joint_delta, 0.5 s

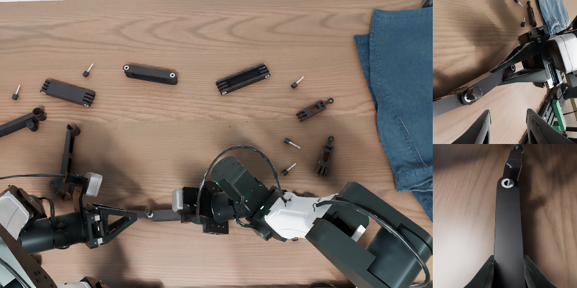R joints 49 106 37 24 -34 -29, 190 101 29, -2 81 -59, 100 2 0, 19. L joints 36 90 34 -69 57 67, 173 205 102, 26 -86 -44, -31 -51 80, 28. Camera 30 19 907, 34 1 -94, -2 -100 -2

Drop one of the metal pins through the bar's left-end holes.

R500500500500500500487 L427492555488433263500
